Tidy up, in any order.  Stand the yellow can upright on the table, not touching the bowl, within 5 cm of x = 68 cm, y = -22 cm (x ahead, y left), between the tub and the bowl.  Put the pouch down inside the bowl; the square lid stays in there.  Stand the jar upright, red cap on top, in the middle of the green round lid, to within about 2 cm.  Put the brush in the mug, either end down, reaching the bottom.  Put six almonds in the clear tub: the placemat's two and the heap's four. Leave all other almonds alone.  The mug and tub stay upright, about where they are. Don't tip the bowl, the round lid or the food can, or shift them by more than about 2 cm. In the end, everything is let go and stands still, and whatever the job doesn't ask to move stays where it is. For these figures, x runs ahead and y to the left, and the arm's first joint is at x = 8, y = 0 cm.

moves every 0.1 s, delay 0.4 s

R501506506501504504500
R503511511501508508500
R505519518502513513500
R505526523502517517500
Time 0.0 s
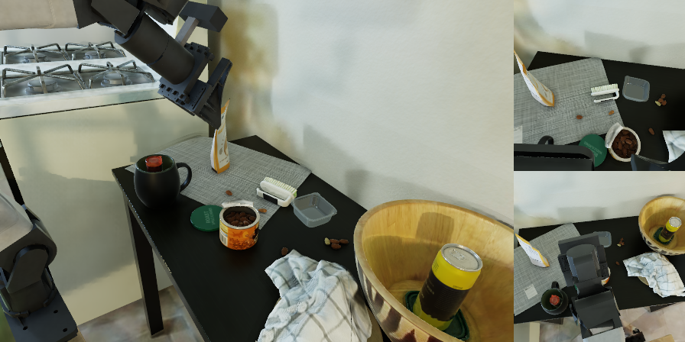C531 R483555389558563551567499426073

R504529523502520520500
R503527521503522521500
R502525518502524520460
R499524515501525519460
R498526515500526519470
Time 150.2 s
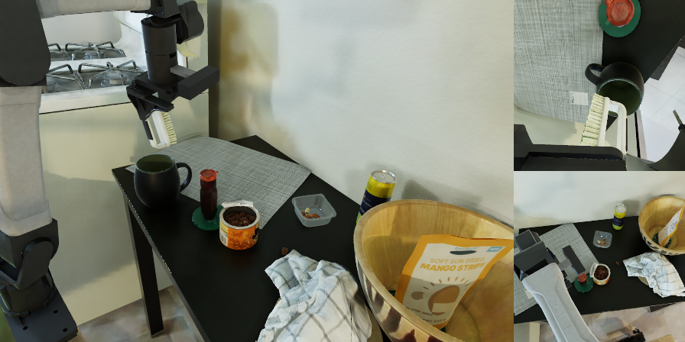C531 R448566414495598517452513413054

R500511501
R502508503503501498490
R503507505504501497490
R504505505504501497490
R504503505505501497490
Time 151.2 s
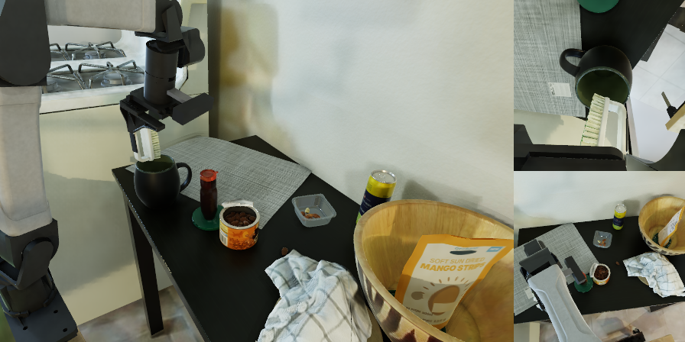C531 R443575413482597514452504413054

R504493503504501496490
R504493503504501496490
R504493502504501497490
R503494501503501497490
R502497500
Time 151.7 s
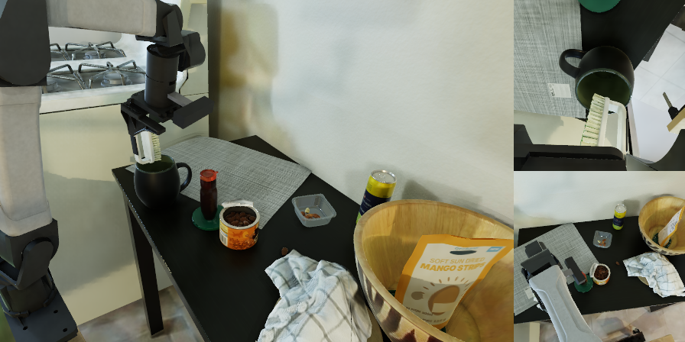C531 R443575413482597515451505413054

hold
R501502499
R501502499
hold
hold
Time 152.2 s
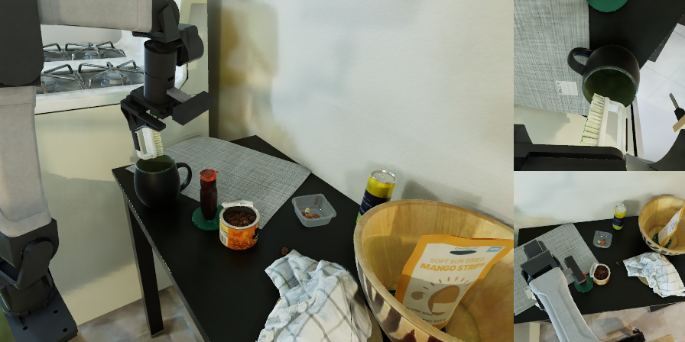C531 R443573414485597519451510413054

hold
R500508499
R501515498
R502520497
R504519498
R506519501
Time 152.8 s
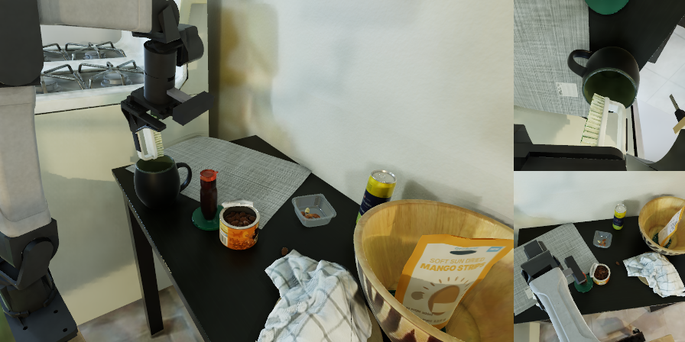C531 R444574414485597519451509413054

R506521501
R506522501
R507524502
R507529502
R508531503498498497490
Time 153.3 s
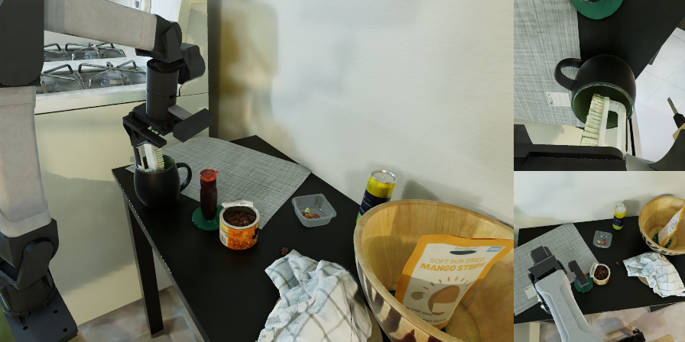C531 R443582412483597518450507414054

R511534502497498496490
R508528502497498497490
R505518502
R505514502
R504515501
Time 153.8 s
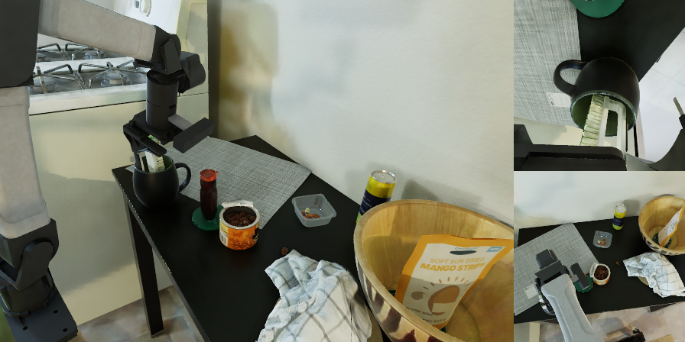C531 R444588412484597519449509414054

R503516500
R502514500
R502511500
R502508500499499501514
R502508500499499501510
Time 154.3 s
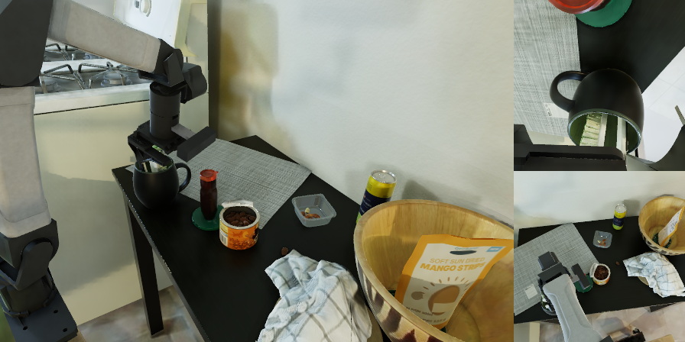C531 R445592412486597520450510414054

R501508499498499501510
R501507499
R500505499
hold
hold
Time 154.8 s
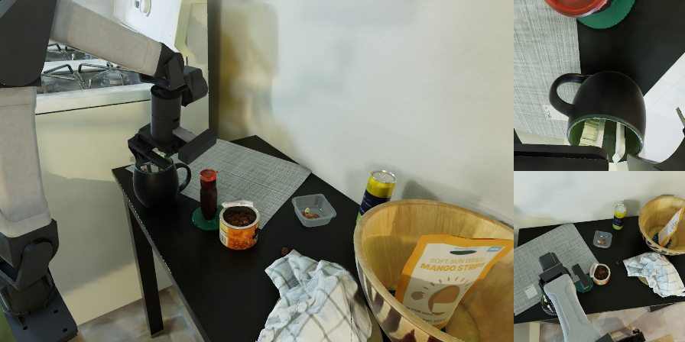C531 R446594412486597520450510414064

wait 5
R498486500
R496471501
R495449501500500500511
R494431501501501500511
R492433498501500501507
R489441493
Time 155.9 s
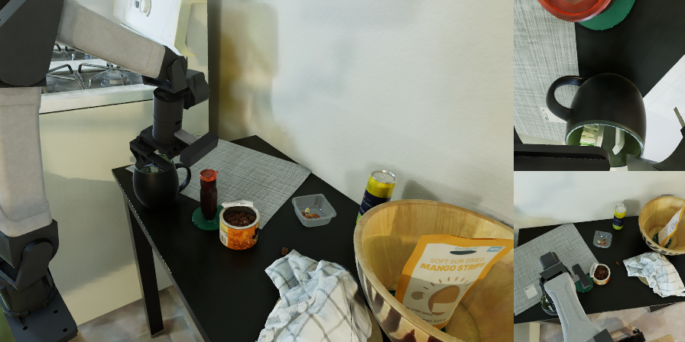C531 R446593412485597517451508413063

R488464489498501503500
R488479489498501503500
R489489491498501503500
R491489494
R492489497
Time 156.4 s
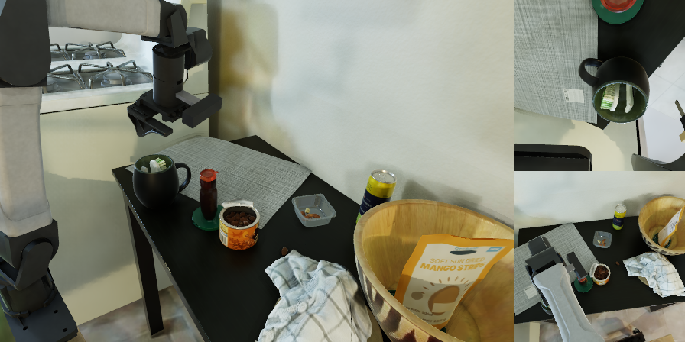C531 R448573415487597520451511414075

R493489499
R494489500
R496489500503500499500
R498490501503500499500
R499492501
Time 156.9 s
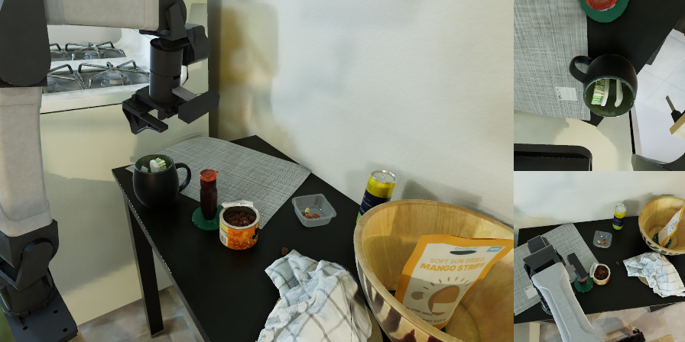C531 R446573412485598516450506413075

R500496502
hold
hold
hold
hold
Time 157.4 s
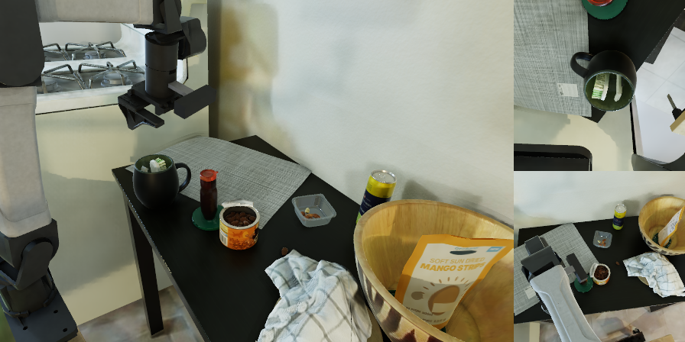C531 R445570412486597518450509414075

hold
hold
hold
hold
hold
